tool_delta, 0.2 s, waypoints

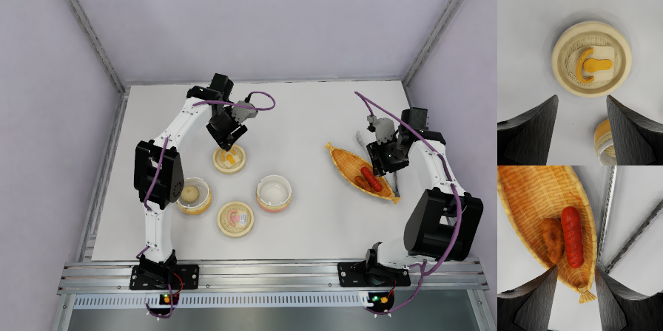R 390 867 472, -12 92 37, 93 -3 37, 41. L -99 866 580, 28 94 17, 53 0 -85, 52. Camera 968, -2 87 49, 100 2 0

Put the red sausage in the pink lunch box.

R493495516506500498499 L502503511499499502499
